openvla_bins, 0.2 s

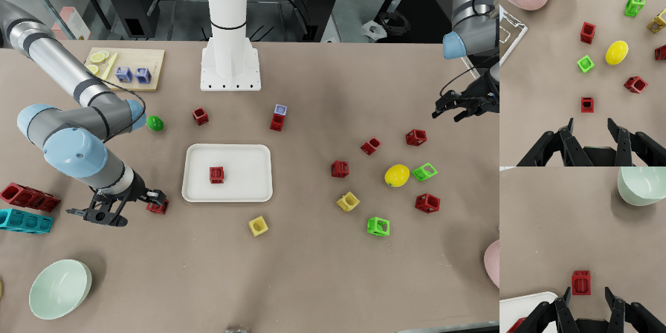R -307 102 627, -5 42 91, -98 -19 3, 72. L 668 -167 713, -4 41 91, -98 -19 4, 72. Camera 700, 5 -41 -91

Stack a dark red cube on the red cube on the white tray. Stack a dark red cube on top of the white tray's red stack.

128 128 128 128 128 129 208 128 128 128 128 128 128 210
